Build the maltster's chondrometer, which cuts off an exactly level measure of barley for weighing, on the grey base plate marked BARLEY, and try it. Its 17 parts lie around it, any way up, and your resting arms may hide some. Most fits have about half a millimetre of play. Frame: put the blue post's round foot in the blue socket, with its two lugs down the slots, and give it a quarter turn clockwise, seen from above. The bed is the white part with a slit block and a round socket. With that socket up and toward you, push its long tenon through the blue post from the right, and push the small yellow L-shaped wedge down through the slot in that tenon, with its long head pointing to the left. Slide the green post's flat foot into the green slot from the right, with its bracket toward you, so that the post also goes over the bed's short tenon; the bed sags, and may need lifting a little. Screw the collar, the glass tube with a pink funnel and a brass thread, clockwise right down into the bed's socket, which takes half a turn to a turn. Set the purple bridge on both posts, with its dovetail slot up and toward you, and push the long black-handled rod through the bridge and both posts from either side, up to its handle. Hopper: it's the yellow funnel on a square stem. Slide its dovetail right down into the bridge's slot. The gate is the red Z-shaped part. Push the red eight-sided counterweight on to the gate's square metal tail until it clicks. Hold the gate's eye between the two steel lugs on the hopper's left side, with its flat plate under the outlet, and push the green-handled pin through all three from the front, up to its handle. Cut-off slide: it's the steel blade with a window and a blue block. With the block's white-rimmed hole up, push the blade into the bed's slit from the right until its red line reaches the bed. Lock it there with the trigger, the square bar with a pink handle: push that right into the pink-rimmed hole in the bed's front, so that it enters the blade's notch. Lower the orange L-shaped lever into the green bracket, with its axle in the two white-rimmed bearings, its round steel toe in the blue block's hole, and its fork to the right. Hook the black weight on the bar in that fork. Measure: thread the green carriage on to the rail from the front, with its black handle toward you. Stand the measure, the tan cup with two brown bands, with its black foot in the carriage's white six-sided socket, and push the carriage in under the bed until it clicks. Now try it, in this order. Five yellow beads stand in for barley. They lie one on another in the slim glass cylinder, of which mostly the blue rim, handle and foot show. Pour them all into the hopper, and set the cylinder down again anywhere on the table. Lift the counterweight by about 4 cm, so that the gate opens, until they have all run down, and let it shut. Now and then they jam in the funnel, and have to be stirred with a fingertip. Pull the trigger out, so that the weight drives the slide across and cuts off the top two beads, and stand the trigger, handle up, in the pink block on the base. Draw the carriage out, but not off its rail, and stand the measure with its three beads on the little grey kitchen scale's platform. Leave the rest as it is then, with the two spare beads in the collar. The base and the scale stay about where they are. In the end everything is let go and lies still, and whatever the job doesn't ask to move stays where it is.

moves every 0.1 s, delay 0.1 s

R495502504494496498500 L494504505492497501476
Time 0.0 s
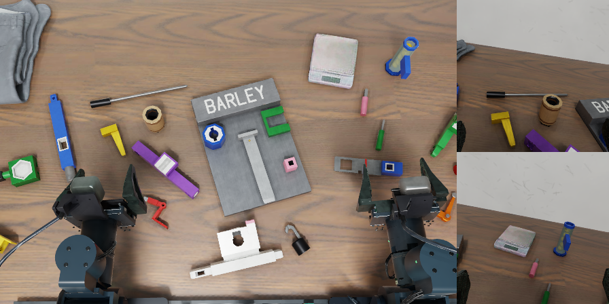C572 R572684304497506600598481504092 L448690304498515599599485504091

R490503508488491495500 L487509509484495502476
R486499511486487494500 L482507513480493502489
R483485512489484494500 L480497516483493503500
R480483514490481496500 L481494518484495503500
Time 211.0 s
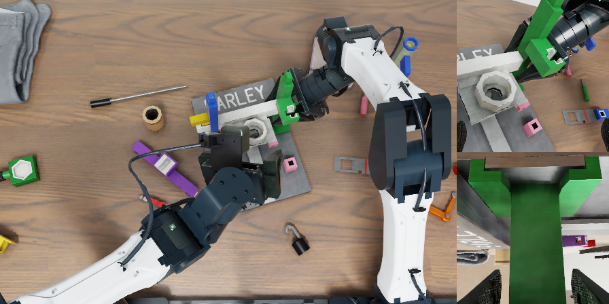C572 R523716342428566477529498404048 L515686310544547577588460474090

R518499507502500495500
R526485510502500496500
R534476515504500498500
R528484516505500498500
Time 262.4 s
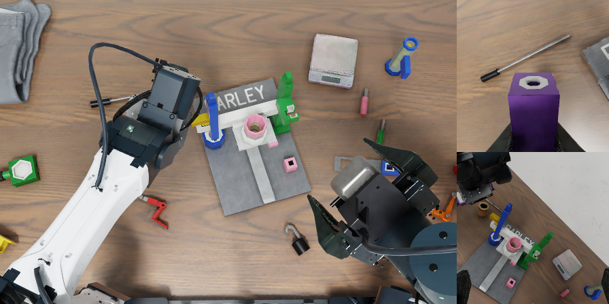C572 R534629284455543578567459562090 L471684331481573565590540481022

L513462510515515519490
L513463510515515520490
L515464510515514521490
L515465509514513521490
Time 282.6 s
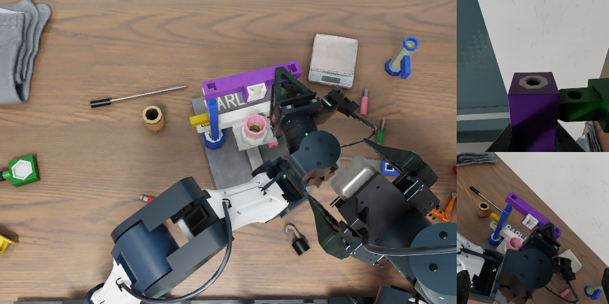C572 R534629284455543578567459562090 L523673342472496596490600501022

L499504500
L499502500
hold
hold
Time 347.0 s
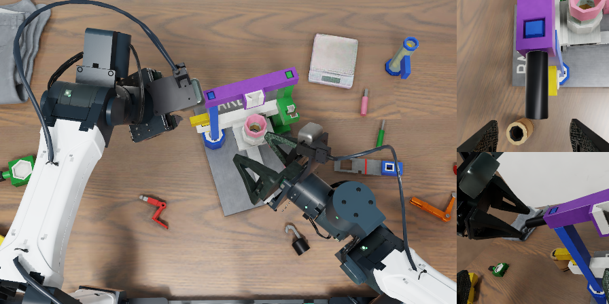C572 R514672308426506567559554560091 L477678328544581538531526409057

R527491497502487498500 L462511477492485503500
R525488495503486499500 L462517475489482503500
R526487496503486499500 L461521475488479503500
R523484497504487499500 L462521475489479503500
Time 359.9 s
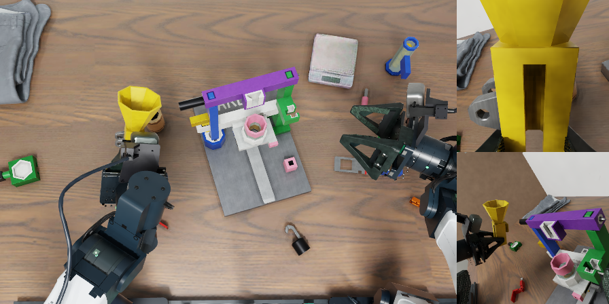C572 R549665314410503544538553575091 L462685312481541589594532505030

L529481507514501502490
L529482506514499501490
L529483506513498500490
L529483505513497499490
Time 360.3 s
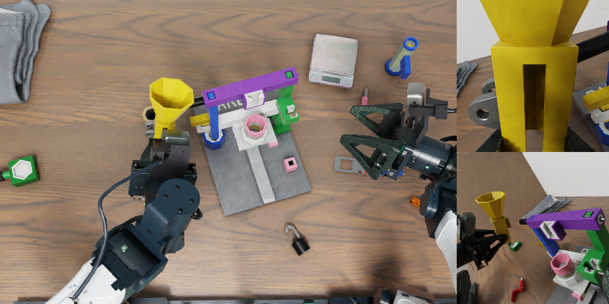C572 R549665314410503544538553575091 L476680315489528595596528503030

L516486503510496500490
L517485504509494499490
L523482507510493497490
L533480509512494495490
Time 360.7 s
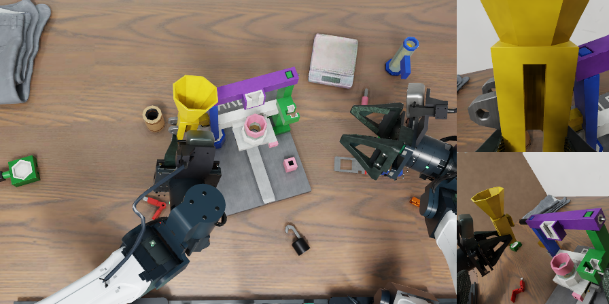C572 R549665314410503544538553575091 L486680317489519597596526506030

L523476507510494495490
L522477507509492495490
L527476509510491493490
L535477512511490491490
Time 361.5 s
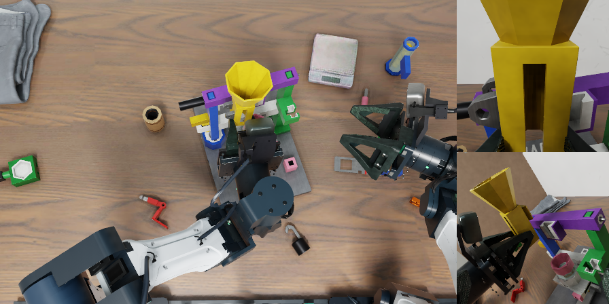C572 R549665314410503544538553575091 L509676325480504598598509519030

L516488506505490494490
L514492505504491496490
L509495503503493496490
L506497502502495498490
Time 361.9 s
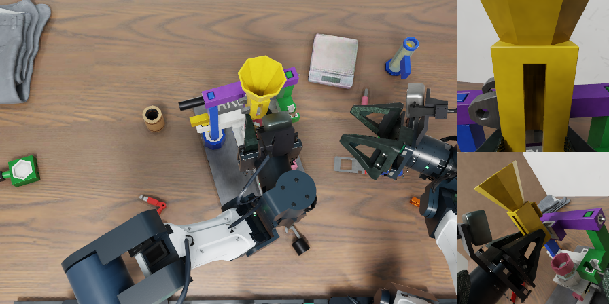C572 R549665314410503544538553575091 L514676327474501596596503526030

L504497501501496498490
L504494500502497498490
L504494500502497497490
L504497499501498498490
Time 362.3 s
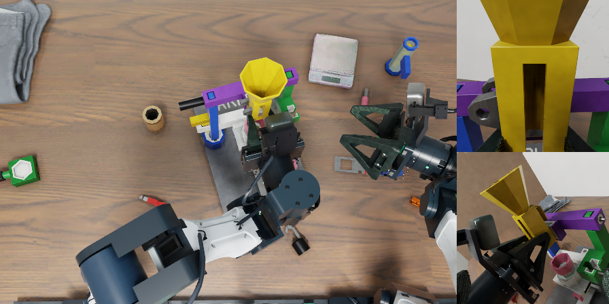C572 R549665314410503544538553575091 L514678328472501596596502528030

L504498499
L503496499
L503495499
L503494499
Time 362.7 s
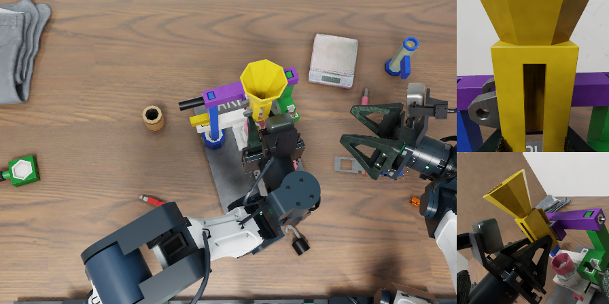C572 R549665314410503544538553575091 L514680328472501596596503528030

L503494499
L503493499
L502493499502498498490
L502492500502498498490
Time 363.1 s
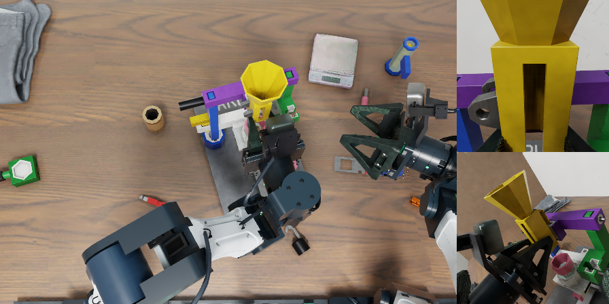C572 R549665314410503544538553575091 L515680327471501596596501529030

L502495500
L501497500
hold
hold
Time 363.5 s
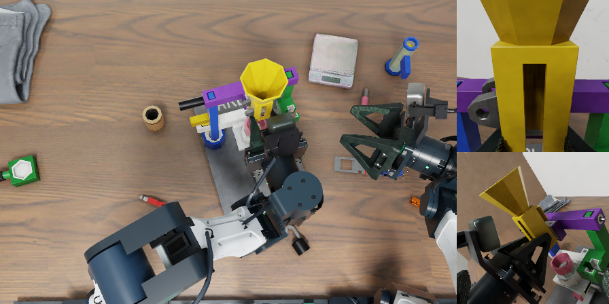C572 R549665314410503544538553575091 L515678327470500595595500530030

hold
L499501503
L498502505
L497503505
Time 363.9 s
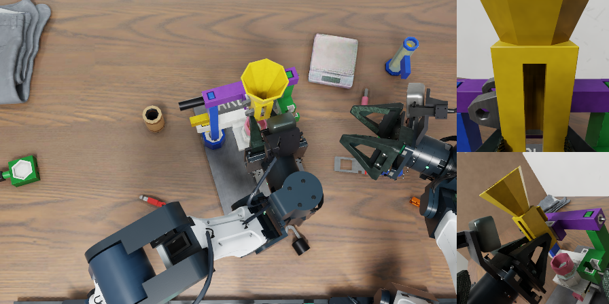C572 R549665314410503544538553575091 L515679327470500595595501530030

L498503505
L498504504
L498506504
L498507503
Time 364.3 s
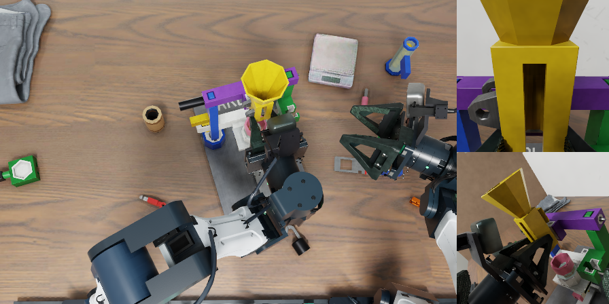C572 R549665314410503544538553575091 L515679328470500595595500530030

L497505503
L497504503
L497503503
L497503503
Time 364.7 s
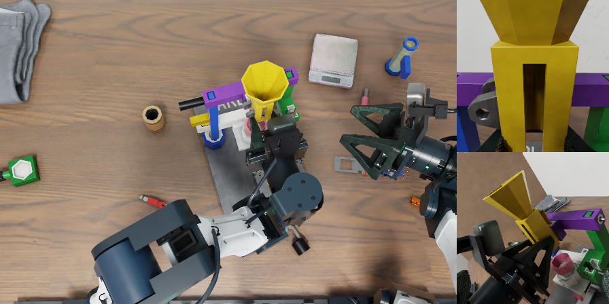C572 R549665314410503544538553575091 L515680328470500595595500530030

L497503503
L496503503
L497503502
L498503502
L499503500
L499503500
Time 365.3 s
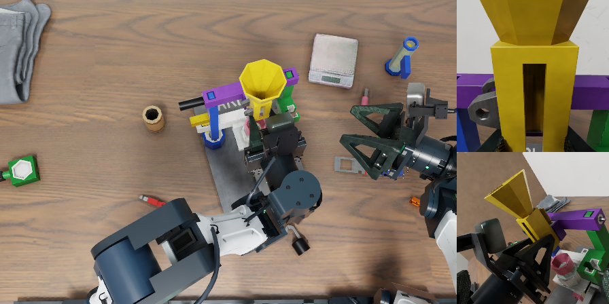C572 R549665314410503544538553575091 L515680328470500595595500530030

L499503499
L500501500
hold
hold
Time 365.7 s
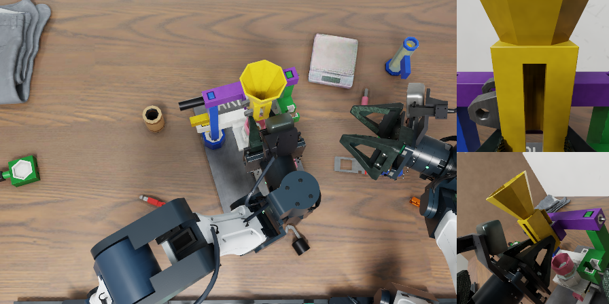C572 R549665314410503544538553575091 L515681328470500595595501530030

hold
L499501500
L498503500
L498505500
L500506500
L501505499
L500504499
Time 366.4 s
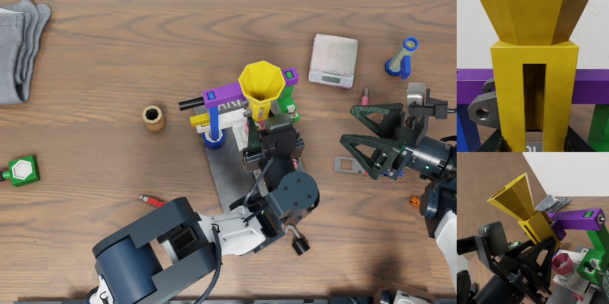C572 R549665314410503544538553575091 L514682328470500595595501530030

hold
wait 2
L500505499498500501490
L500508498497500504490
L500509498
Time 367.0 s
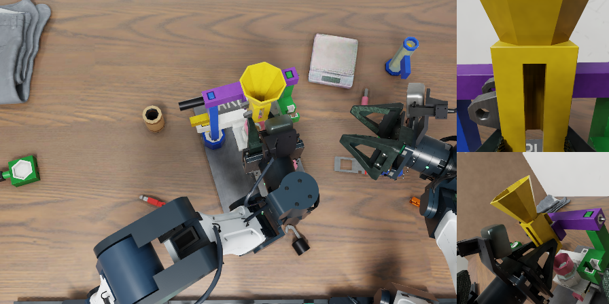C572 R549665314410503544538553575091 L514684328470501596595504529030

L501508498
L501510498
L501510498
L500510499
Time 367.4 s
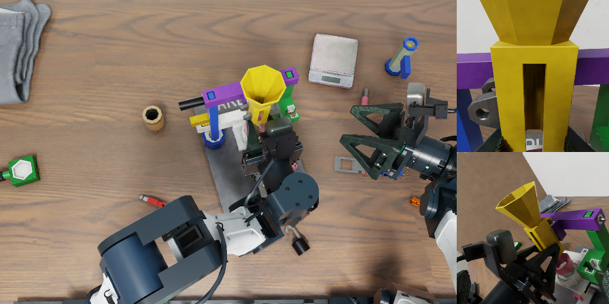C572 R549665314410503544538553575091 L514686328471501596596504529030

L500511499
L500509498
L501509498
L500510498
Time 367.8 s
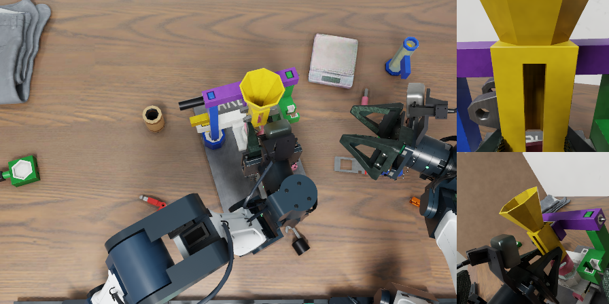C572 R549665314410503544538553575091 L514688328471501596596503529030

L500509499
L500507499499499501490
L500505498
L501505498
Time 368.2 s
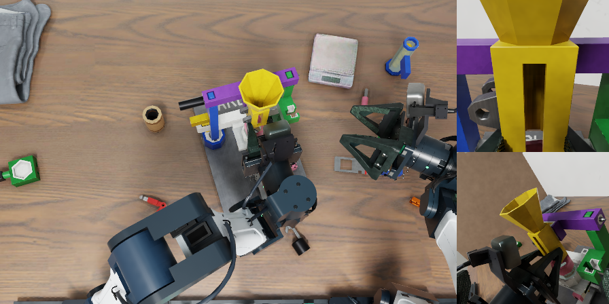C572 R549665314410503544538553575091 L514688328471501596596501529030

L500505499
L500505499
L500505499
L500505499
L500505498
L500504499
L500504499
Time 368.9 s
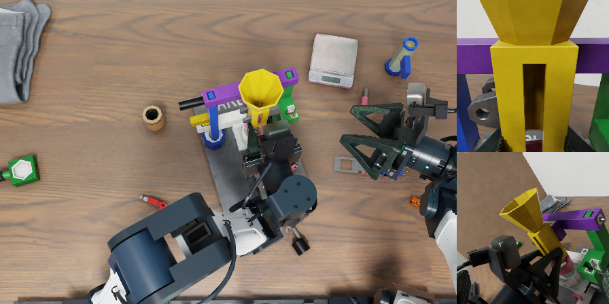C572 R549665314410503544538553575091 L514688328470501595595501530030

L500504499
L500504499
L500504499
L500504499
L500504499
L500503499500500501490
L501502499500500500490
L500502499500500501514
L500502499500500500514
L501502499499500501512
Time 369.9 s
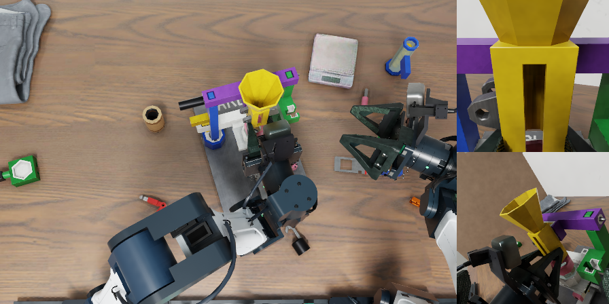C572 R549665314410503544538553575091 L514690329470501595595503530042

L500498499
L500494499502500497500
L500493499502500497500
L501496493
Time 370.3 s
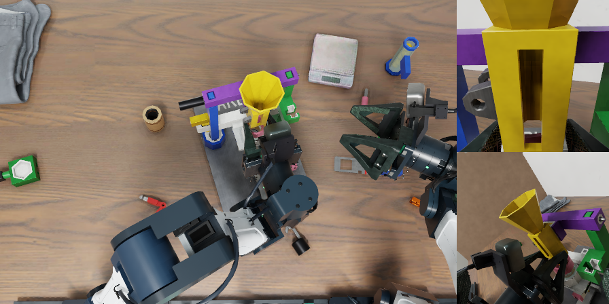C572 R549665314410503544538553575091 L514690329470501595595501530042

L503497487
L504497482
L504496482
L501495484
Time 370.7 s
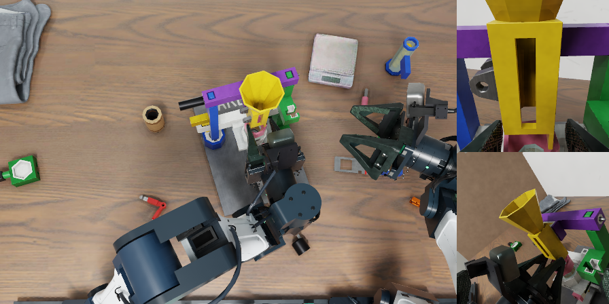C572 R549665314410503544538553575091 L517691324472501596596503528042

L500494487
L499493489
L499492490
L500492489
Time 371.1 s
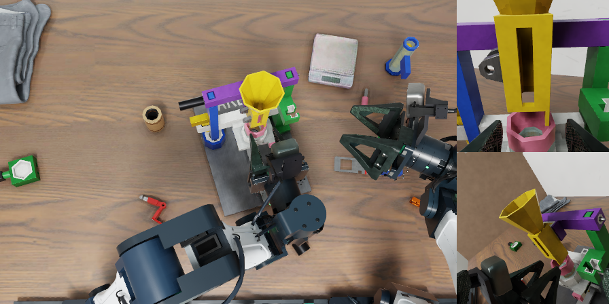C572 R549665314410503544538553575091 L517691321471501596596504529042

L500492489
L499491491
L498491494
L497491497501499497500
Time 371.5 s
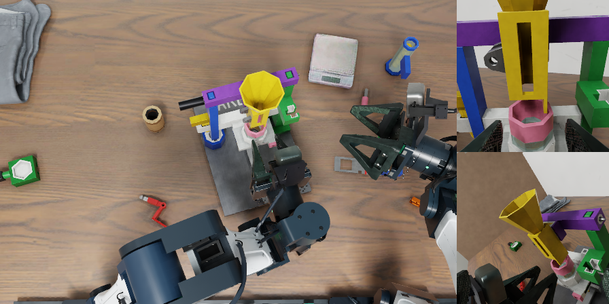C572 R549665314410503544538553575091 L518692318471501596596504529042

L498490498501499497500
L498489498501499497500
L498489498501499496500
L499491499501500496500
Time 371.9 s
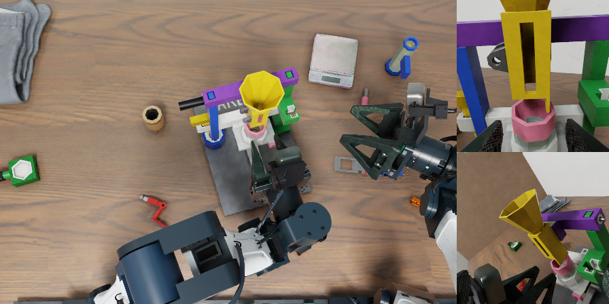C572 R549665314410503544538553575091 L518690318470501595595504530042

L500494499501500496500
hold
hold
hold
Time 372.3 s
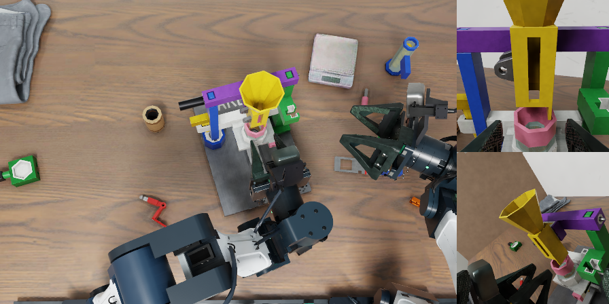C572 R549665314410503544538553575091 L517689317470502595595501530042

hold
hold
R503503500498505501460 L486500500500501501500
R507506501495510501460 L471501499500502500500
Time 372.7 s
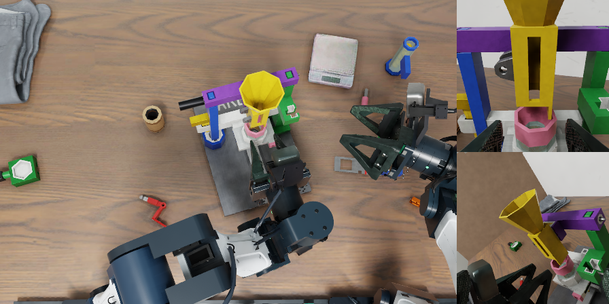C572 R549665314411503545539554575061 L515689317470501595595499530042

R510509500492513501481 L460503500499504503500
R512511500491515501500 L458503500499505503500
R513512501493516501500 L459503500499506504500
R513514501492517501500 L463503498498508504500
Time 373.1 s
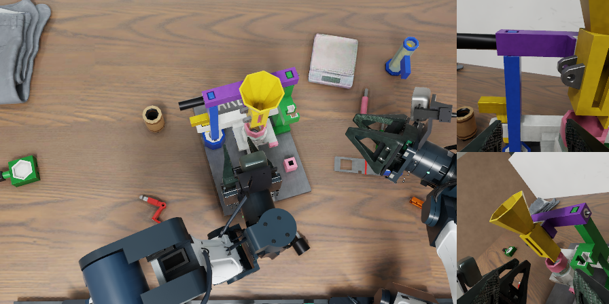C572 R551666314416506555547559566051 L502688315471501596596497529042

R514516502490517502500 L463504500498507505540
R515516502490518502500 L463503502499506503540
R515515502491517501500 L468504503499505504527
R517517502489519502500 L468504506499504504509
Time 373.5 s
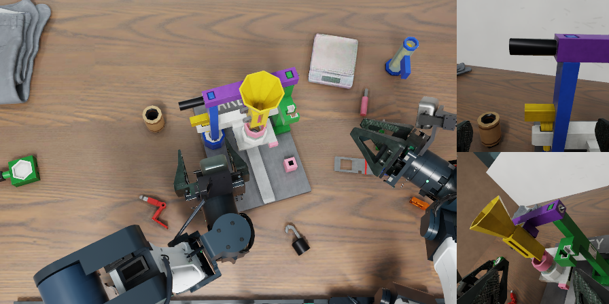C572 R555670314426511566555566551051 L487688314473501596596498527086

R519519502488521501500 L466504508499502504500
R516516501491516501500 L477504507499502504500
R517517502491517501500 L482504506498502504500
R518520501488518501500 L482504506498502504500
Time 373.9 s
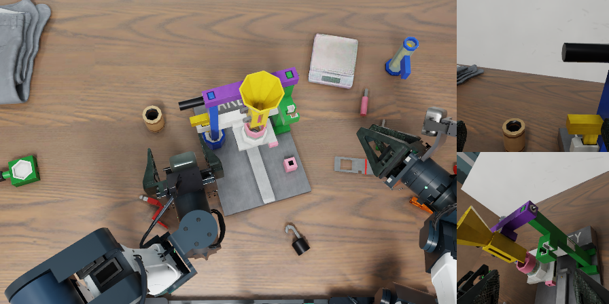C572 R559673315437517576562571535051 L477688316471501596596499529090

R521524500485521501500 L478504504499501504500
R523523501486522500500 L481506503498501504500
R525522502486523499500 L486506502498501504500
R526523502486524499500 L488504501498501503500
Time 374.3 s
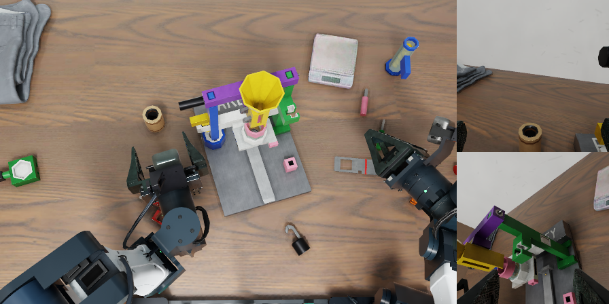C572 R565680315454531584565575508051 L469688316468500595595499532090

R526521502486523498500 L493505501498502504500
R527520501487523497500 L497504501499503503500
R528518501487523496500 L500505501498503503500
R528515502488523495500 L501506501498502504500
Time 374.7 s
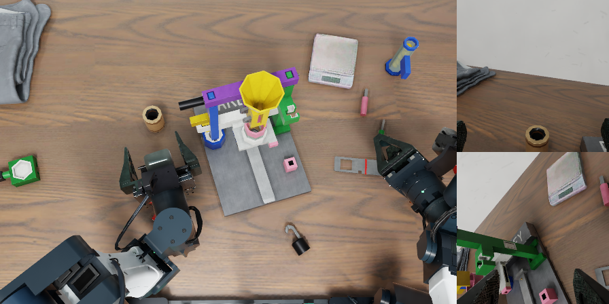C572 R571689314473547584565574480051 L468688316468500595595498532090

R530513503488523493500 L500506501498502504500
R531512504488523492500 L500506502498502504500
R532512503488523491500 L500507502497502504500
R533512502489523490500 L501505501498501502500
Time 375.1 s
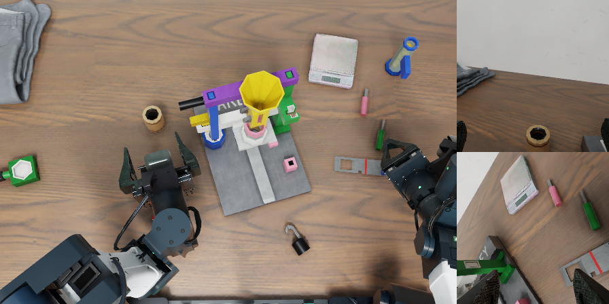C572 R578696314493562578562564455051 L467688316469500595595500531090

R533512502489523488500 L501503500
R533513502489523487500 L500503500
R533513501490523486500 L500502500
R534512500491523485500
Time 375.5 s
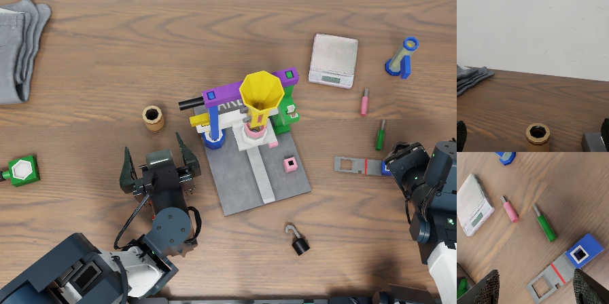C572 R586704314515573567557549434051 L468689316470501595595502530090

R534511500492522484500
R534509501493522482500
R534508502494521481500
R533507502495521480500
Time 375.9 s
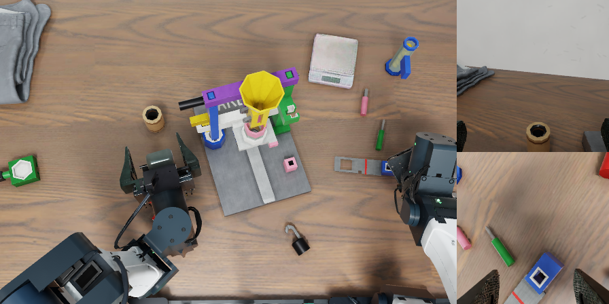C572 R596713313541577550548528417051 L468689316470501595595502530090

R533506501495521479500
R532506501496520478500
R532505501497519477500
R531505500497519476500
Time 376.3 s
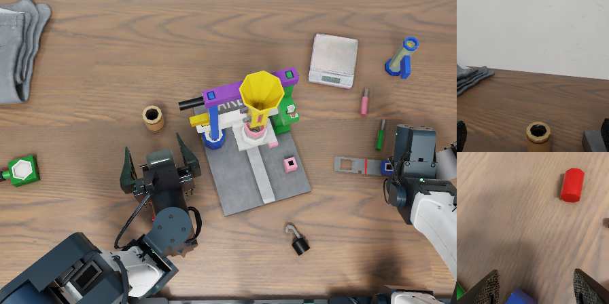C572 R603719313560571536538514409051 L468689316470501595595502530090

R529504499497517477500
R526501499499515479500
R520497500500512482500
R517496501501509485500
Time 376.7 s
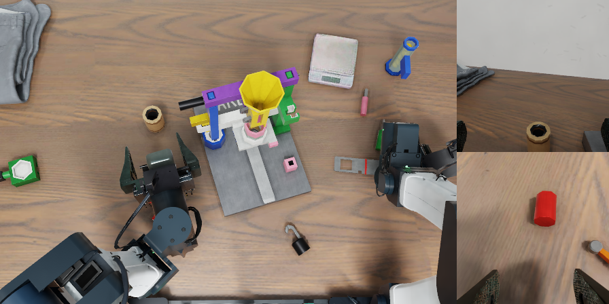C572 R610724313576561523527502404051 L468689316470501595595502530090

R515495502502507488500
R513496502501506490500
R512497501500505492500
R511497503501504493500
